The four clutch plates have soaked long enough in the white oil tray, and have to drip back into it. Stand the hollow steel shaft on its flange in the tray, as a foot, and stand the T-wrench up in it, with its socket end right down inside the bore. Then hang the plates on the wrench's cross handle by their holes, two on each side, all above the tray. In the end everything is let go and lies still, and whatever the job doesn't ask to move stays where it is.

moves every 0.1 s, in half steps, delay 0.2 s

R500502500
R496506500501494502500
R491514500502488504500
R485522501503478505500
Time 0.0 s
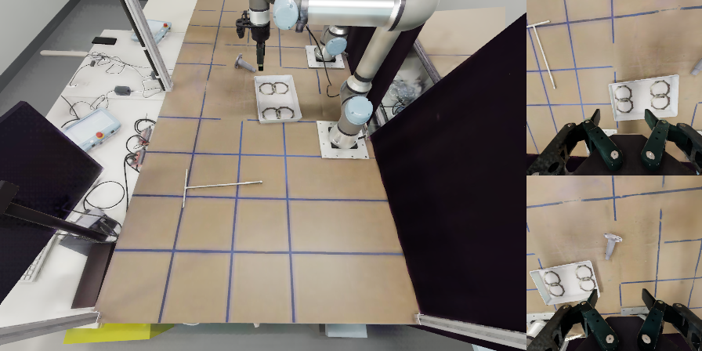C562 R499647581511599498509501600088 L504646470505600494505506600088

R479532499502468508500
R472542498502458510500
R468550497505450511500
R463558497506442513500
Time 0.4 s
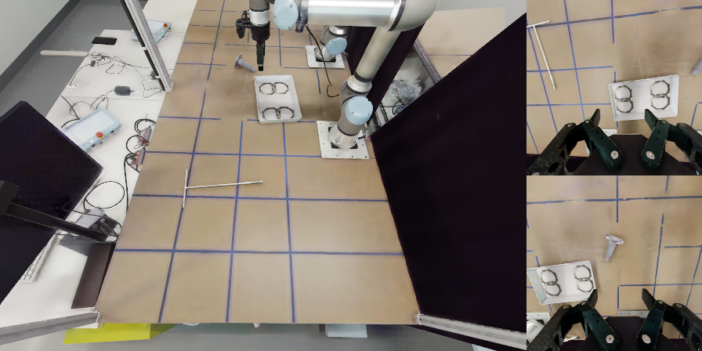C562 R497650581508600500499501600088 L504646470505600494505506600088

R461564496509434514500
R460570495509426515500
R457574494512420516500
R458578491514416516500
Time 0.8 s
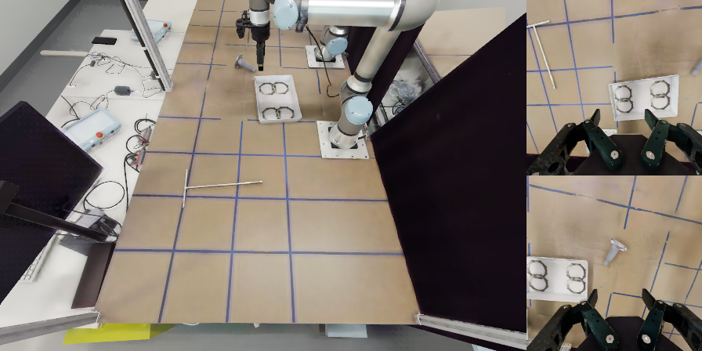C562 R493656581502600503474497597088 L504646470505600494505506600088

R458580491517412516500
R462582489518408516500
R464582488523406516500
R468580489525404515500
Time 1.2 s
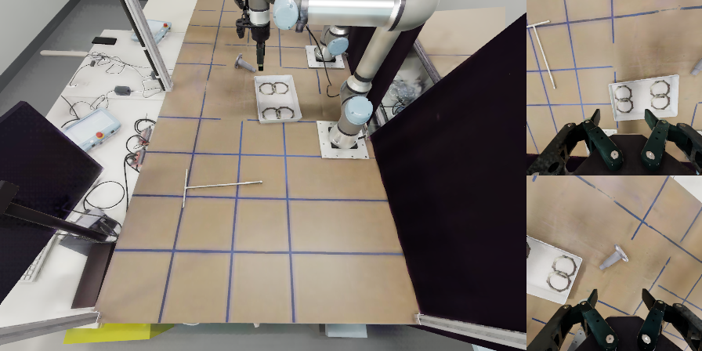C562 R488666580493599508443489581088 L504646470505600494505506600088

R472578487527404516500
R476574487531404514500
R481572487533404513500
R487566486534406511500
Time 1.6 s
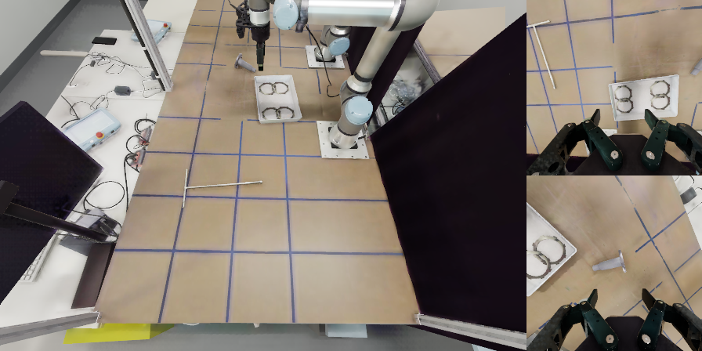C562 R484675579482597514417477551088 L504646470505600494505506600088

R491562486536408510500
R496558486537410509500
R501552488537414509500
R506548489539418508500
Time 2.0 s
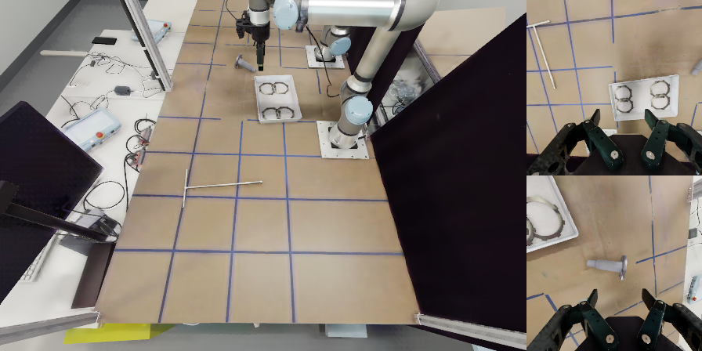C562 R482682577472594517406469517088 L504646470505600494505506600088

R508542489538424506500
R511536490538430506500
R514532491536436505500
R514526493533442504500
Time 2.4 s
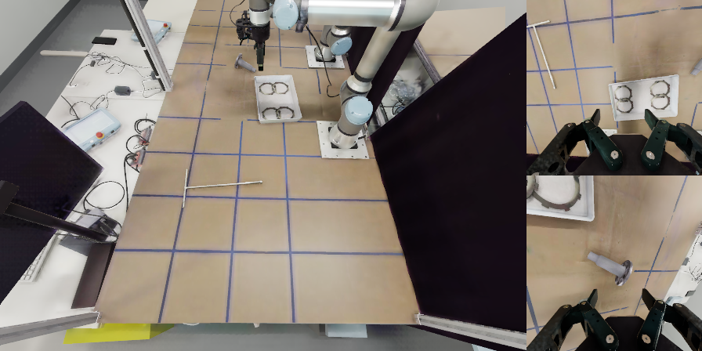C562 R483689576461590521409467475088 L504646470505600494505506600088

R514522493530448503500
R514518496528454502500
R514516496523462502500
R512512497519470502500
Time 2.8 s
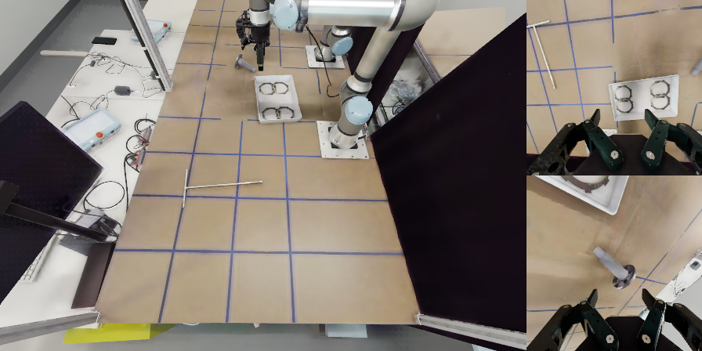C562 R484691575455586523417469453088 L504646470505600494505506600088

R507508497514480502500
R505506497510486502500
R504504498505492502500
hold
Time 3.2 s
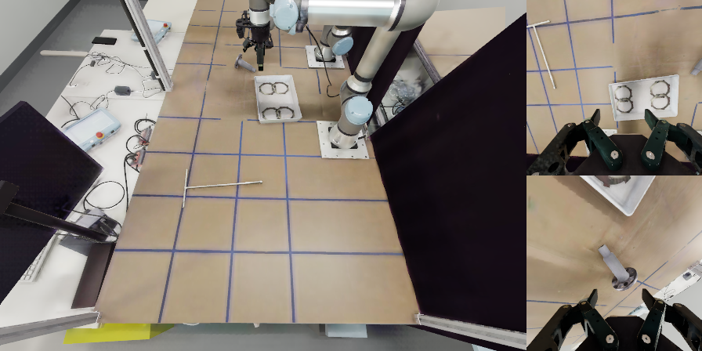C562 R485693575451584524426473439088 L504646470505600494505506600088

hold
hold
R499504498502496499500
R494512496509488500500
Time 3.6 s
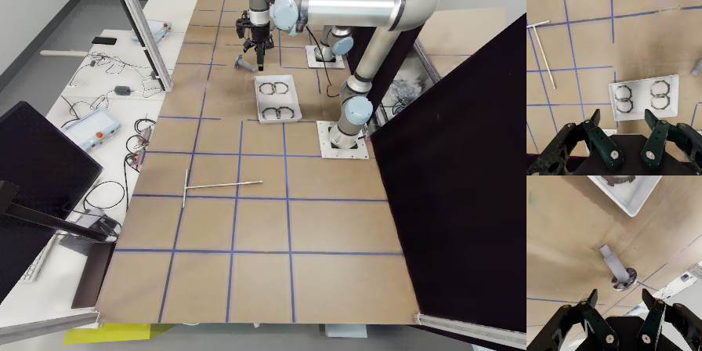C562 R486693575450583524427474437088 L504646470505600494505506600088

R487526495518474500500
R481538493529460502500
R479550492539448504500
R481554491546442503500
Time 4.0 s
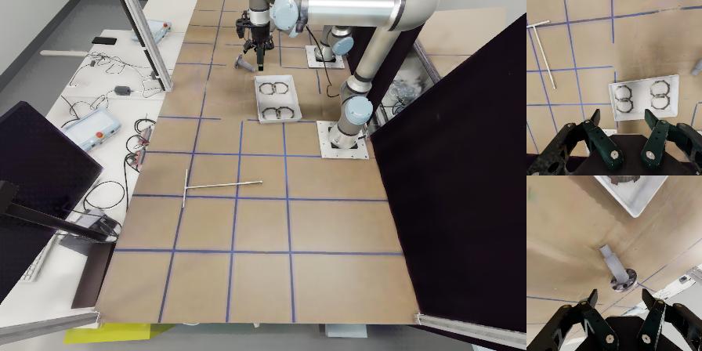C562 R485695574448582524431477431088 L504646470505600494505506600088

R486554493548442504500
R490548494546448503500
R496538495537458503500
R498524496525472501500
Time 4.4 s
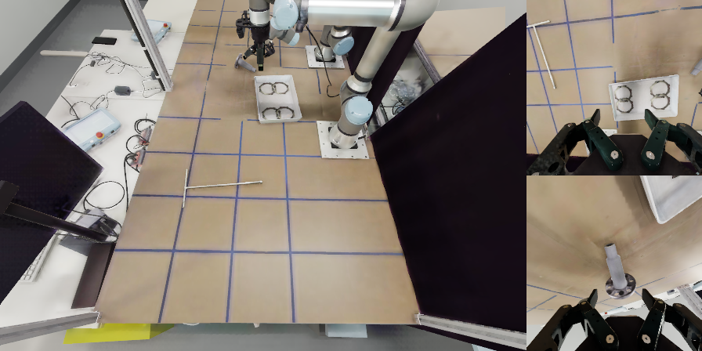C562 R483701573442577525448488415088 L504646470505600494505506600088

R499514498515484499500
R500508500509492500500
hold
hold
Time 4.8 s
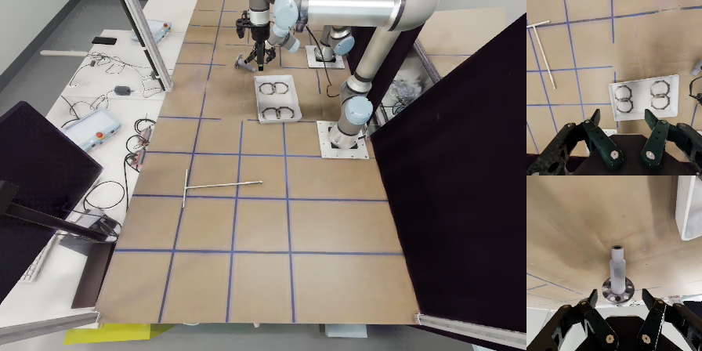C562 R482704573438573526460499408088 L504646470505600494505506600088

L496502497500496500500
L490506489499488498500
L477514475497474499500
L463526458495458498500
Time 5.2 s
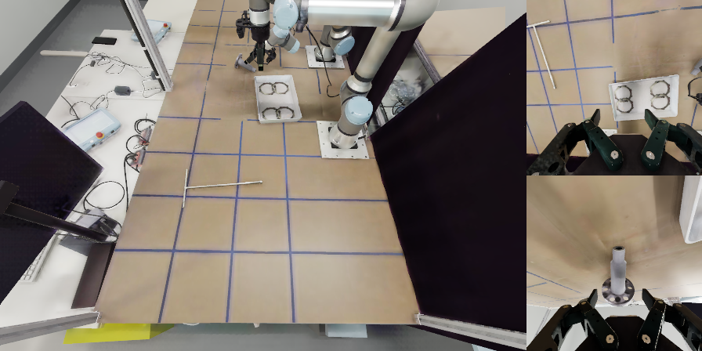C562 R482705573437573527462501408088 L504646470506600494505506600088

L449536438492442497500
L436546420489426496500
L427556402487412495500
L422564386486400493500
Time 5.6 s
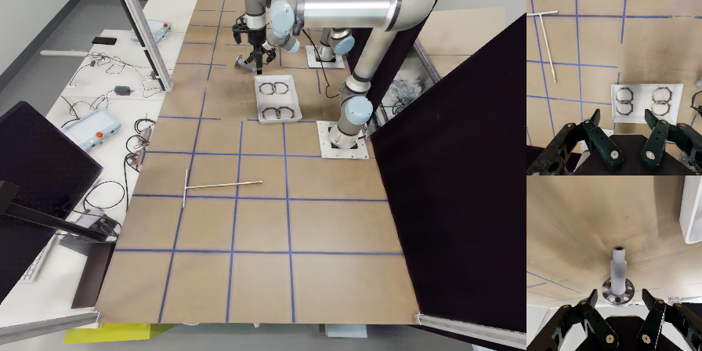C562 R482705573437573527461501408088 L501649466507599493490508599088

L421572374484390494500
L422578362481384493500
L426582353480382494500
L431584349477382493500
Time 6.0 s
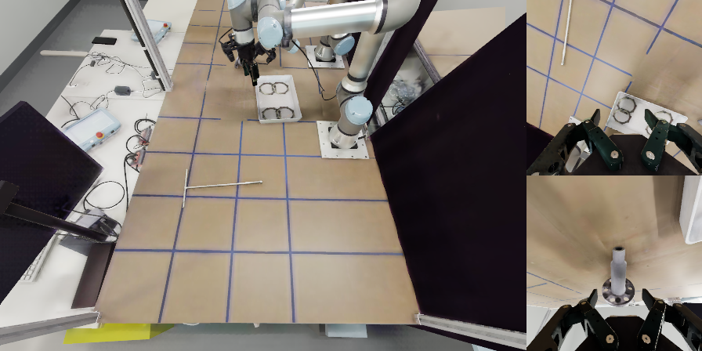C562 R482705573437573527461501408088 L491657451514599491447515584088

L439586347477384493500
L447584350477388493500
L456580359478396495500
L464574371478406495500
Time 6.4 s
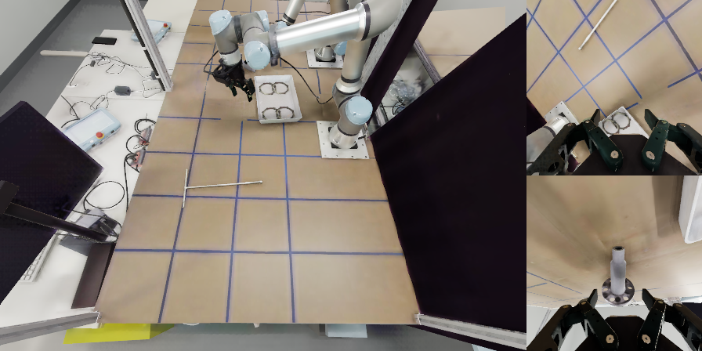C562 R482705573437573527461500408088 L483667433521597491415523547088

L473566387480418496500
L481554407485434496500
L485540432488452497500
L490526456492470497500
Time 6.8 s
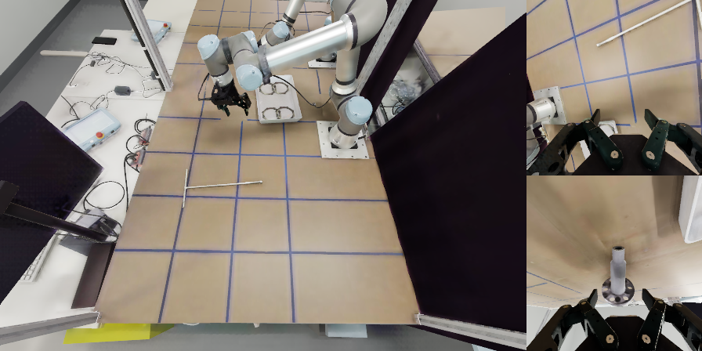C562 R482705573437573527461501408088 L479676418527596492404527510088

L494514474495482498500
L495508485497490499500
L498504492
L500502496
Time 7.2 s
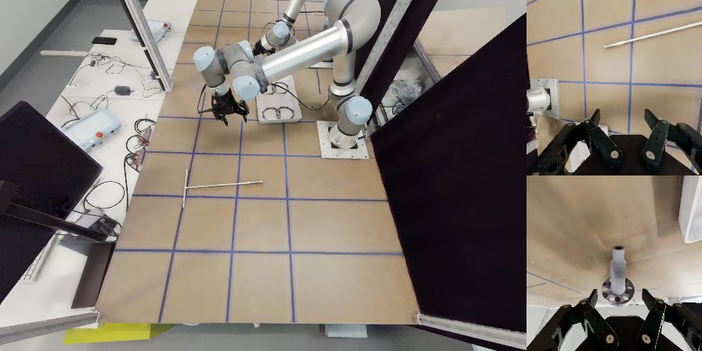C562 R482705573437573527461501408088 L478679414529596492404528498088

hold
hold
L496500497
L490502489497492499500
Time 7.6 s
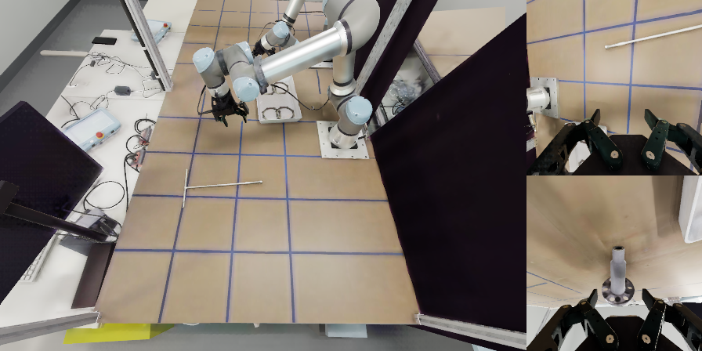C562 R482705573437573527461501408088 L478679413529595492404529496088

L479506479496482500500
L468510464492470497500
L454516449489458496500
L444524433485446496500
L436530420481434493500
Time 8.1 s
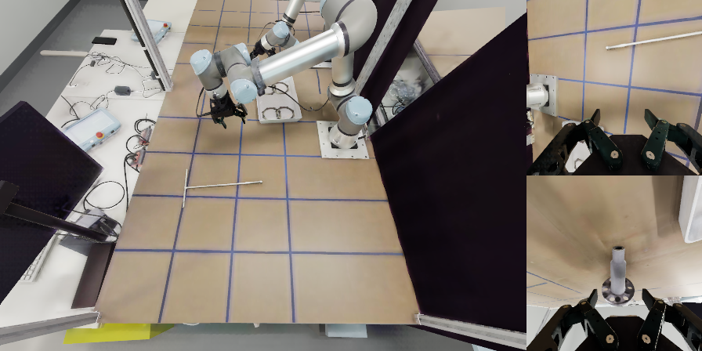C562 R482705573437573527461501408088 L475680411530595492405529489088

L430538407477426493500
L426546395474418492500
L424554386472412491500
L427562378469408490500
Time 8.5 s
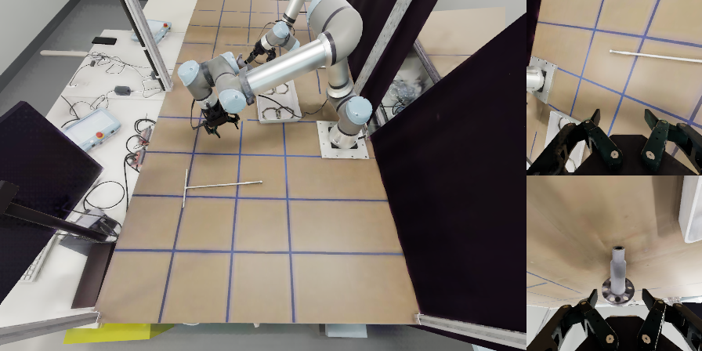C562 R482705573437573527461501408088 L468683401534594494412529463088

L431568373469404490500
L438574372466404489500
L446580371465404488500
L454582374465408488500
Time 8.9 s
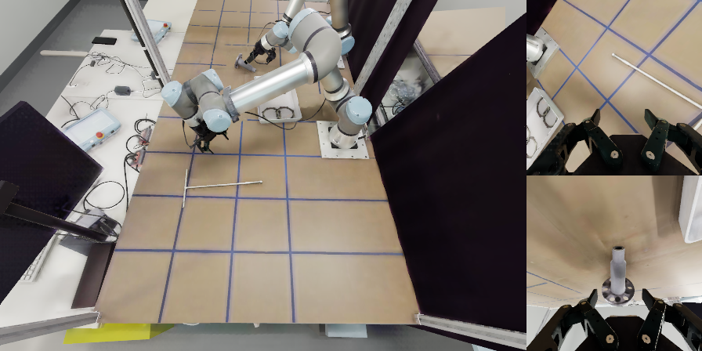C562 R482705573437573527461501408088 L458691385540592497437525426088

L463584378465412488500
L470582386467416487500
L478578398470424488500
L483572408473432489500
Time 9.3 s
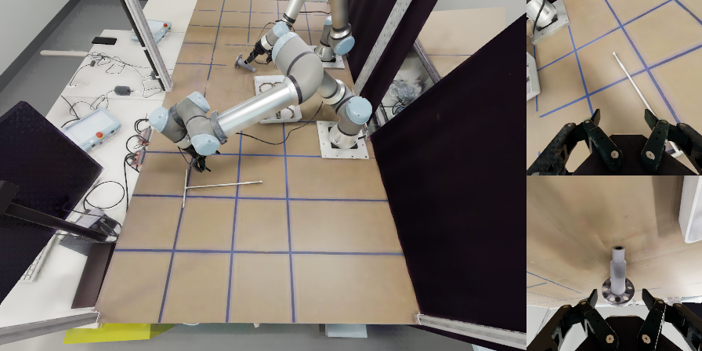C562 R482705573437573527461501408088 L452701370545589500471515405088

L490564423475442490500
L493552439479454492500
L497538455484466494500
L498524472489480496500
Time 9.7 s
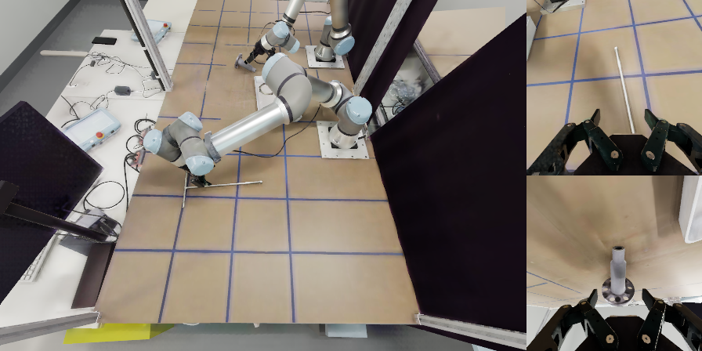C562 R482705573437573527461501408088 L451709359549587503499504400088

L499514485495488498500
L501508493
L501504497
hold
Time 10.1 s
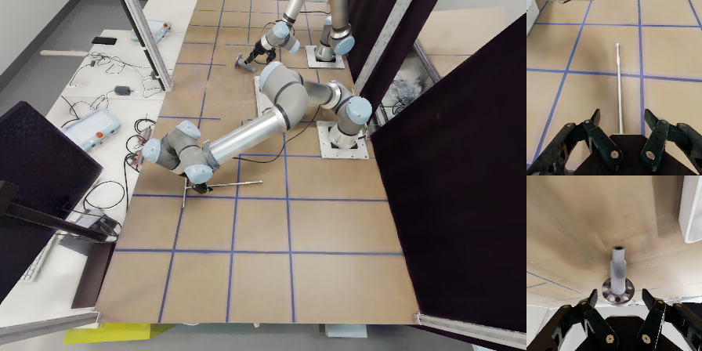C562 R482705573437573527461501408088 L450712356550587504508500400088

hold
hold
hold
R493508503500500500482 L505508502500500500460
R486516507500500500482 L511514504500500500460
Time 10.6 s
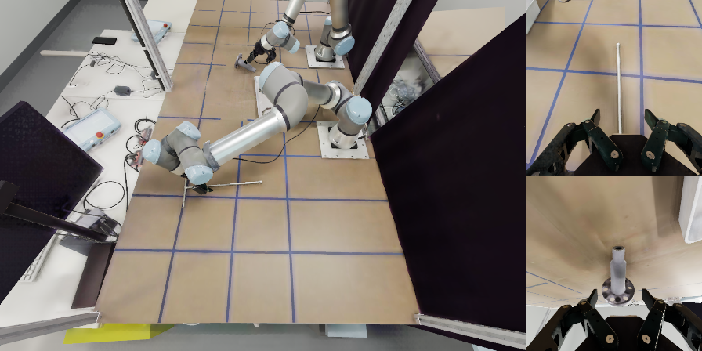C562 R482705573437573527461501408088 L451712356550587504509500400088

R476524511498500501482 L515520504500500500460
R470528512 L520520504
R472528511 L517516503500498500470
R472528511 L517518503500498500486
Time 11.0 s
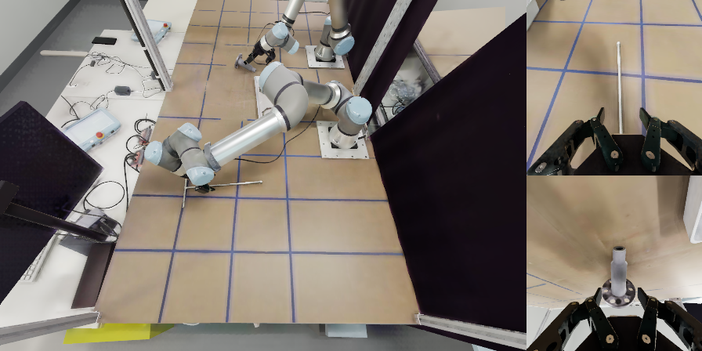C562 R481707574437573527461500408070 L452715356550586504509500400056

R472530511 L516518501500500500494
R470532512 L516520501500500500494
R469532510 L514520502
R471528509 L513516500
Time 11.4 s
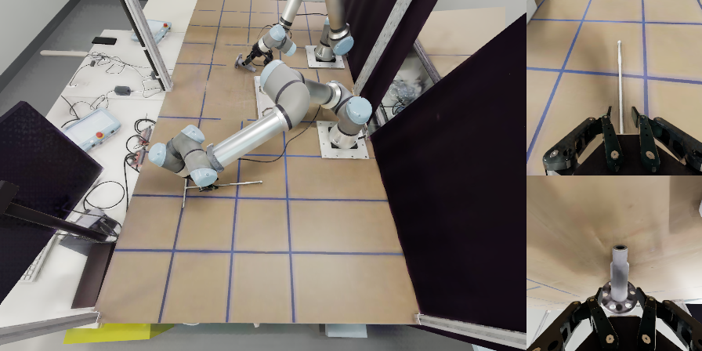C562 R477711575437573527461500408070 L454718357550586505509500400042

R475524507 L512514501
R479520508 L511512499
R485514505 L509508500
R488510503 L506506499
